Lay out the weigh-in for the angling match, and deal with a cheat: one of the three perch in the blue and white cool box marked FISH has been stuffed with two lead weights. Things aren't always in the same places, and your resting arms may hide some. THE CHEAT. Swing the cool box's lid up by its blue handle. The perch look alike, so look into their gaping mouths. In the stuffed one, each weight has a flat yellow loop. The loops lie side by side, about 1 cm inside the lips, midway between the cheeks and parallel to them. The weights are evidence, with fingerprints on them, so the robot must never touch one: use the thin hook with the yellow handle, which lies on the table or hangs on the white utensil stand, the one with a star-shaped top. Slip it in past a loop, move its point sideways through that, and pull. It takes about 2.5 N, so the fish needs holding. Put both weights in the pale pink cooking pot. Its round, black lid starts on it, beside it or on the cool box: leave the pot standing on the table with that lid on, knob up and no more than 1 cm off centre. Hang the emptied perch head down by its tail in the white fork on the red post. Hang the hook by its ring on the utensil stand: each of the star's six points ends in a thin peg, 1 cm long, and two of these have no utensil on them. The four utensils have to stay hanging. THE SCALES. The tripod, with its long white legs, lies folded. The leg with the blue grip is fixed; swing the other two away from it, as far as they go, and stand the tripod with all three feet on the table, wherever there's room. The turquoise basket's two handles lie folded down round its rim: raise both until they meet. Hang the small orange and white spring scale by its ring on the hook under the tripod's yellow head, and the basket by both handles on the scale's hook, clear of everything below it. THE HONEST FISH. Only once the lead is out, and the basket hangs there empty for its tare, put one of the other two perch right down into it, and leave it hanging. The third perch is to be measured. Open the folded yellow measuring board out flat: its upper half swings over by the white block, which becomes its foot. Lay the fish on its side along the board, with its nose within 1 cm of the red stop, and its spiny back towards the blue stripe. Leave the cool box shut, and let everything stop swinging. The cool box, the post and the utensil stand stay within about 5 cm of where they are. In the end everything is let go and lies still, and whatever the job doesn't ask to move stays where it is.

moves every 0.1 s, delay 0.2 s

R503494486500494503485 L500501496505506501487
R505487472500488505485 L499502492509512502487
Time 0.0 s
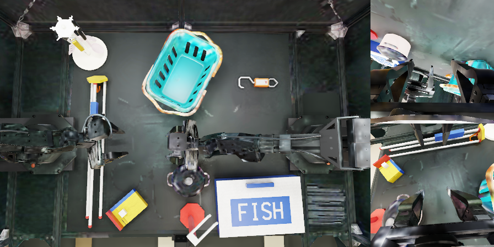C585 R489703249426567497500505600060 L456697251573568499477527593061

R504484473500488506492 L500501492509511502493
R509478468501484507500 L501501490510513502500
R516476465500481507500 L502500490513516502500
R512480473500485505500 L502499492510512501500
R514481473502484504500 L502499492510513501500
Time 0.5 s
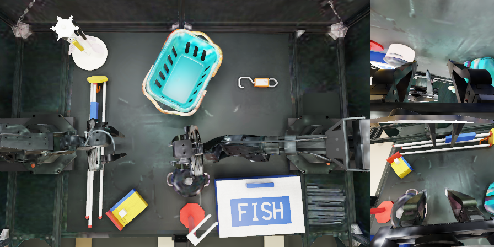C585 R493700241424562484484506599046 L455699248570571496492513599049

R518481471503482503500 L502500491512515502500
R521479466503479502500 L501500488514518503500
R521481465505477501500 L501500487515519503500
R522487464506478499500 L501500488516519503500
R523493461507479497500 L502499488516519502500
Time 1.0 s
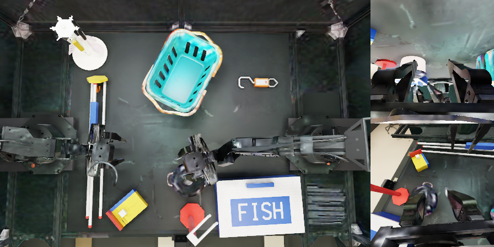C585 R500694230429562466460504592046 L454700244565576494514495599049

R516495472505485498500 L502499489515519502500
R507494484503492500500 L503499489515519503500
R500492494501497502500 L502499488515518503500
R498491495 L502499487515518503500
R498491495 L502498486515519503500
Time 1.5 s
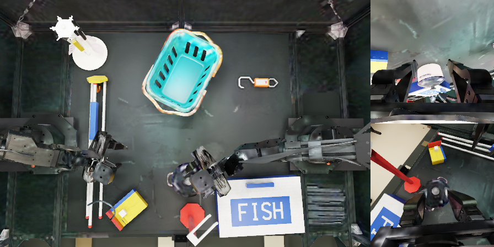C585 R507694222439567458445502583046 L454701239558581495542475587049

R498491495 L503497487515519503500
R498492495 L502498486515519503500
R497491495 L502497485514518503500
R497491495 L501498483514518504500
R498492495 L501498483514518504500
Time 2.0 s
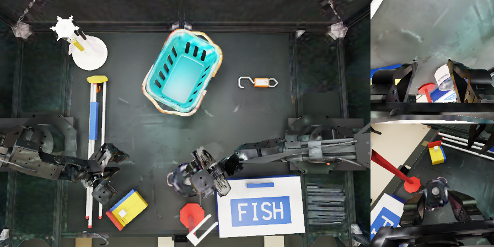C585 R507694222439567458445502583046 L454702234551586499566462565049

R498492495 L501497481514518504500
R498492495 L501497481514518504500
R497491495 L500497479514518505500
R498492495 L500498479514518505500
R498493496 L500498479514518504500
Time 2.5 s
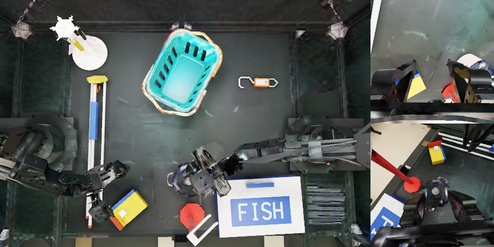C585 R507694222439567458445502583046 L453702226544590505584457534049

R498493497 L499497478513518504500
R498493497 L499497477513518504500
R498493496 L499497477514518504500
R498494497 L500497477514518504500
R498494497 L500498476514518504500
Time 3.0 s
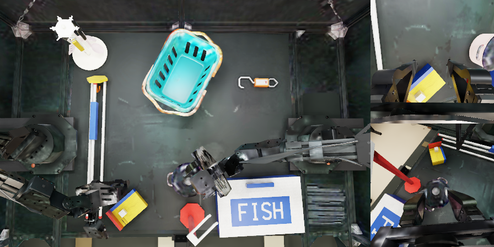C585 R507693222438566458445502583046 L452703217538592513592462500049

R498495497 L500498476513518503500
R498495497 L501497476513518502500
R498495498 L501497476514518502500
R498495498 L501497475514518502500
R498495497 L501498475514519502500
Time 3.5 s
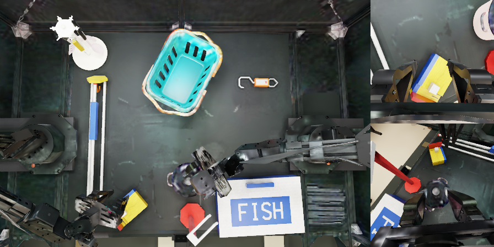C585 R507693222438566458445502583046 L451704208536590523590472467049

R498496498 L501498475514518502500
R499498498 L501498477513516502500
R499498499 L500497479510514501500
L500497483508512501500
L501496489505508500500
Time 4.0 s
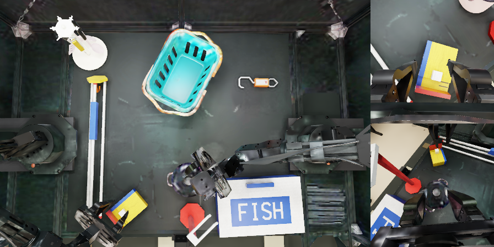C585 R506692221438566457444501583046 L451705198539586532579487440049

L501496491504506500500
L500496490504506501500
L500497489504506501500
L499497489504507501500
L499496489504507501500
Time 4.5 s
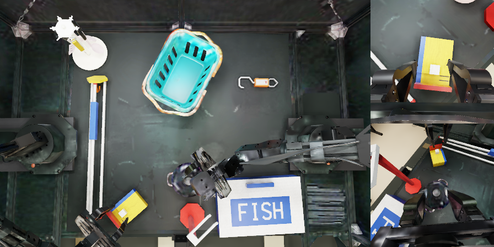C585 R506692221438566457444501583046 L451706195540585535572495431049

L499495491503506500500
L500495493502503500500
L501495496
L501495497
L500495498
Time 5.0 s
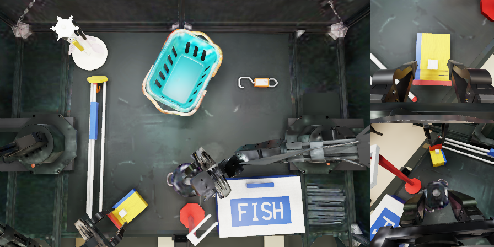C585 R506692221438566457444501583046 L451706192541583537568500426049

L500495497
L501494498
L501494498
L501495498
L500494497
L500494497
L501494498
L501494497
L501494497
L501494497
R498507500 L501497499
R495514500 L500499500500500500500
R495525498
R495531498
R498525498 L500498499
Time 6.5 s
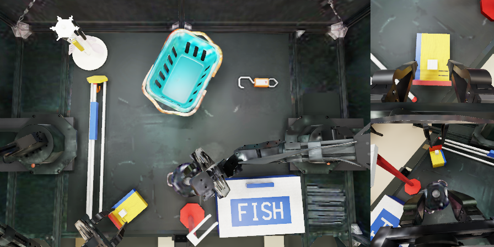C585 R505694221437564457443499582046 L451707192540583538568501426049

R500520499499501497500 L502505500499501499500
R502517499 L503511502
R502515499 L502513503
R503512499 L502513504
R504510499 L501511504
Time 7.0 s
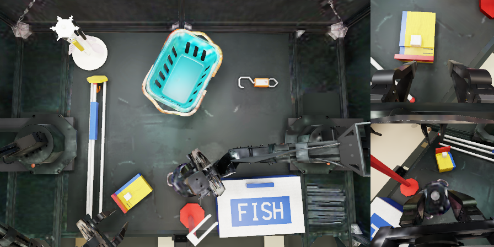C585 R503699220436564457444500583046 L451709192541583536566500425049

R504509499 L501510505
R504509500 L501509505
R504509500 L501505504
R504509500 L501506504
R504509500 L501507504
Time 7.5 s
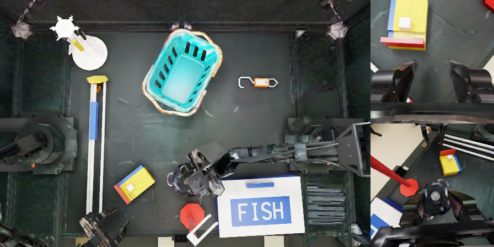C585 R503700220436564457444500583046 L451713191542583536566499425049

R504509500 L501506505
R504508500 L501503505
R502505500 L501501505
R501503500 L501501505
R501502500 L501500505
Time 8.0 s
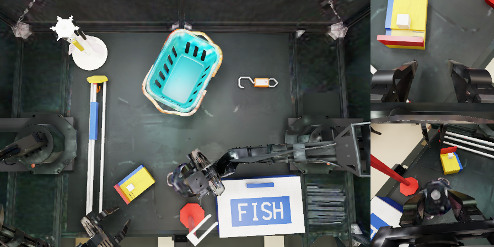C585 R504701220437565457444501583046 L451715191542583536566499425049

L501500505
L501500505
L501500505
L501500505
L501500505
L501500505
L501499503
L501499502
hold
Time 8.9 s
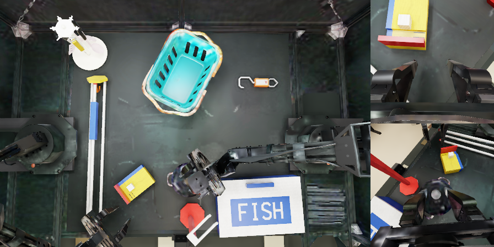C585 R504702220438566457444501583046 L451716192541583537567500426049

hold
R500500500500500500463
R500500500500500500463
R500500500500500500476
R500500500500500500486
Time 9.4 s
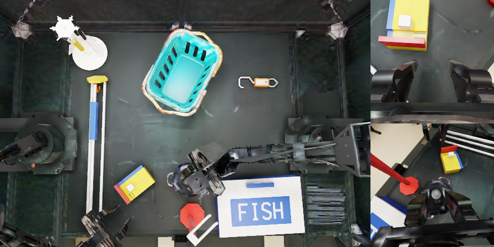C585 R504702220438566457444501583023 L451716192541583537567500426049

R500500500500500500486
R500500500500500500486
R507483509500502500490 L501480501
R515467518499504500490 L501461502499501499500
R520469528498506502490 L503461510
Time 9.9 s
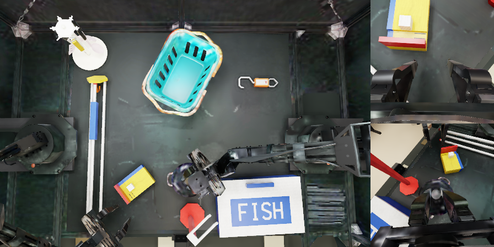C585 R505702220439566457444502583023 L451714193541583537567500426049

R520479537499508504490 L504471516
R521490539498510503490 L504479522500501500500
R514493528499508502490 L503488517
R515495528499508502490 L505496519
R518497531499509503490 L507503523500501501500
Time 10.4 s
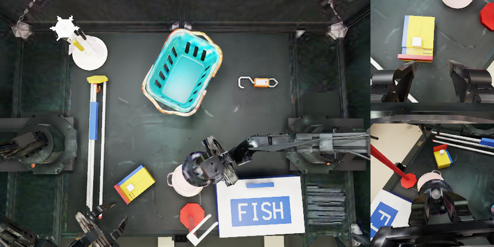C585 R514695233434564462453503588023 L453701200543583535566498425049

R520498537499511503490 L509505527499500502500
R514497529499509502490 L507504520
R518503523500508502490 L507509516499502501500
R526508519501507502490 L507515516500504502500
R531512521500508502490 L509519519499504502500
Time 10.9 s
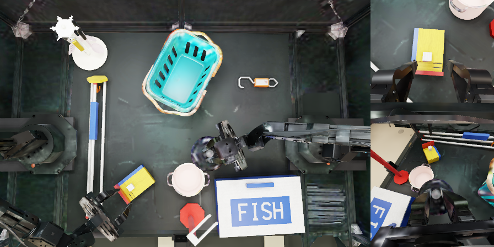C585 R522695244428563469462501592023 L456702209542584534567497425049

R521508517499507501490 L507514514500502502500
R517513518499510499490 L503507506
R516519520500513497490 L500503500
R517522521500514496490 L499503498
R512517517500511497490 L499503499
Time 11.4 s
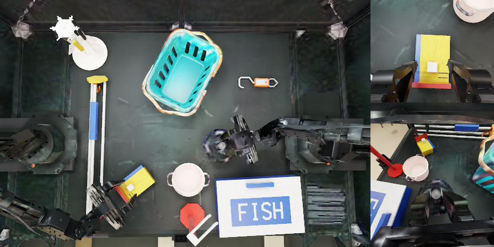C585 R531700250426563477470500595023 L458707215541585533565498424049

R507518512499508498490 L499503499
R504519508499505498490 L499503499
R503519507498505498490 L500502498
R502513506498504499490 L500502498
R501511504499503500490 L499503499
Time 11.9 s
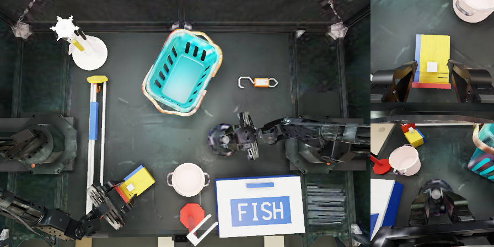C585 R535709255426566486481499598023 L458707214541585533565498424049

R501511503 L499503499
R501511502 L499503499
R501510502 L499503499
R501510502 L499503499
R501510501 L499502499
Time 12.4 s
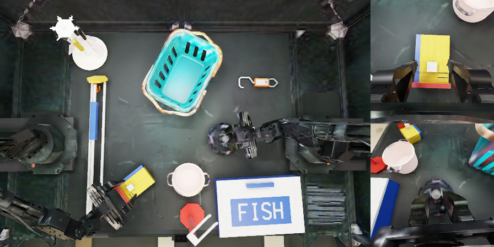C585 R536713255426565487482500598023 L458707214541585533565498424049

R502508501
R502505501
R502503501
R501502501
R501502501
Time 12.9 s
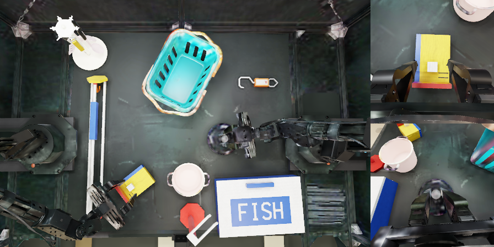C585 R536715255425565487483500598023 L458707215541585533565499424049

R501502502
R501502502
R501501501
hold
hold
R501501501
R501501501
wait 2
R501501501499500499521
R501501501499500499521
R500501502500500500516
hold
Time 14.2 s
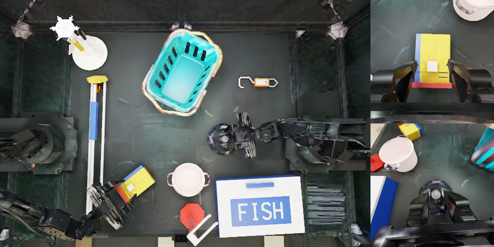C585 R536715255426566486482501598041 L458707214541585533564499423049

R500501502
hold
hold
R504486500 L500504500
R508472498 L501507500
R510462498 L501509500
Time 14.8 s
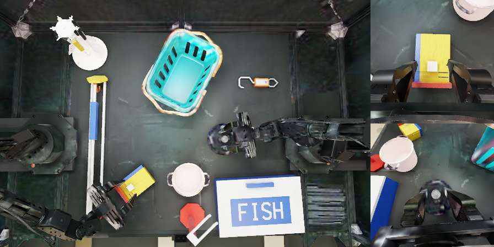C585 R536715255426566486482501598044 L458707214541585533564499423049

R508471499 L500507501
R508478488503499499500 L499509502
R510481476 L499511503
R511479466 L499513503
R509485474 L499509502
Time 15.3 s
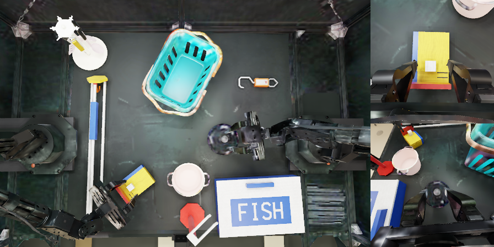C585 R540702252426566488485501599044 L458711214541585533564499423049

R509489473 L499507502
R511491470501501500500 L499507502
R514491461 L499508502
R511494471 L499505502
R510497472503500503500 L499503503
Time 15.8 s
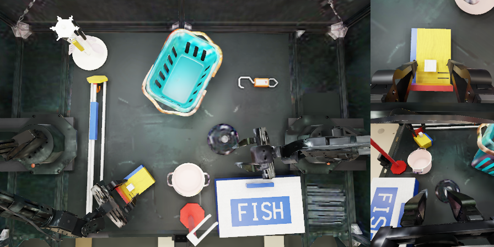C585 R546696238427567488485502599044 L458714214541585533564499423049

R510498471503501504500 L498502503
R512498466504500504500 L499501502
R510498470504500504500 L499501503
R505500484503501503500 L499501503
R503499488501502505500 L498501502
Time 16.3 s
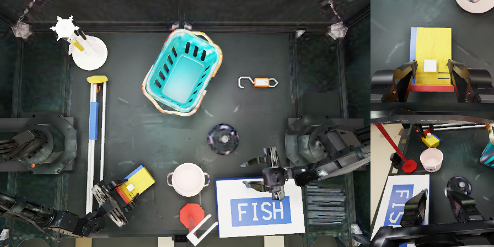C585 R551696225424564490487500599044 L458715214541585533564499423049

R503498489500504506500 L498501502
R506499486501503506500
R505499488502502506500
R504499491502502505500
R503500492501502505500
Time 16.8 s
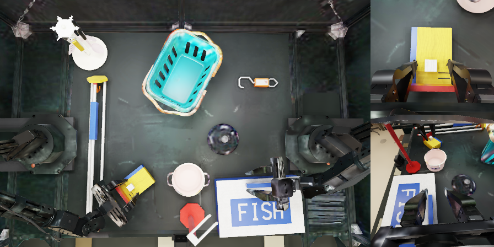C585 R554696220420559494492500600044 L458715214541585533564499423049

R503499492501502505500
R503499492501502505500
R502498492501501505500
R500498494501501503500
R499497496
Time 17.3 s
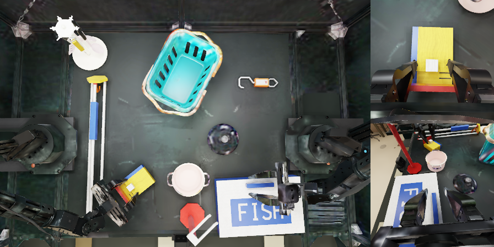C585 R556697218417555497496499600044 L458715214541585533564499423049

R498496497
R498495496
R498496496
R498495495
R497495496
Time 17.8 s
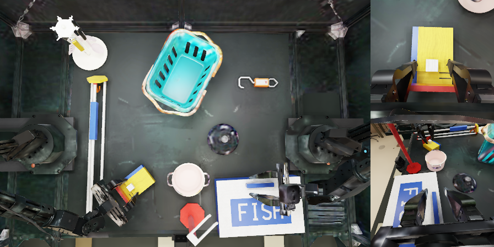C585 R556697218417555498497498600044 L458715214541585533564499423049

R497495496
R497495495
R497495495
R497495495
R497495495
R497495495
R497495495
R497495495 L500501501500500500489
R497495495 L500501499500500500489
R497495495 L500501499500500500472
R497495495 L500501499499500500477
R497495495 L500501500500500500487
R497495495
